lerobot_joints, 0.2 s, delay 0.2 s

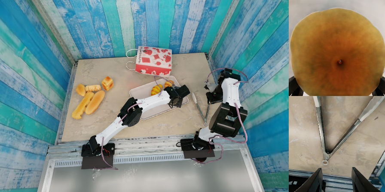R joints -25 84 69 -76 0 -37, 219 -404 136, -1 0 -100, 22 -98 -1, 34. L joints -64 148 133 -58 -15 -41, 288 -189 39, 36 -16 -92, -36 -93 3, 73. Camera -190 11 980, 49 -1 -87, -5 -100 -2
{"right_j1.pos": -24.6, "right_j2.pos": 84.0, "right_j3.pos": 69.3, "right_j4.pos": -76.1, "right_j5.pos": 0.3, "right_j6.pos": -36.9, "right_grip.pos": 37, "left_j1.pos": -63.8, "left_j2.pos": 147.6, "left_j3.pos": 133.5, "left_j4.pos": -57.7, "left_j5.pos": -14.5, "left_j6.pos": -40.9, "left_grip.pos": 80}

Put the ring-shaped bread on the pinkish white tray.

{"right_j1.pos": -24.6, "right_j2.pos": 84.0, "right_j3.pos": 69.3, "right_j4.pos": -76.1, "right_j5.pos": 0.3, "right_j6.pos": -36.9, "right_grip.pos": 37, "left_j1.pos": -64.1, "left_j2.pos": 150.0, "left_j3.pos": 136.7, "left_j4.pos": -60.1, "left_j5.pos": -16.1, "left_j6.pos": -41.3, "left_grip.pos": 35}
